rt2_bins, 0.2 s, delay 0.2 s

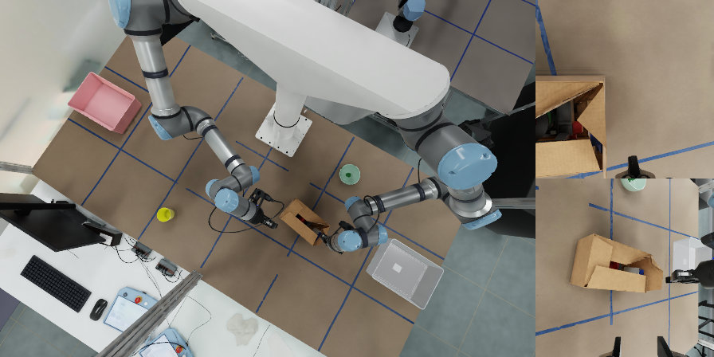R 502 207 340, 1 64 -77, 0 77 64, 42. L 460 515 179, 19 9 -98, 17 98 12, 0. Camera 445 151 1362, -10 -6 -99, -50 87 0

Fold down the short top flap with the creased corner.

0 128 128 128 128 128 128 130 124 109 127 128 128 128 254
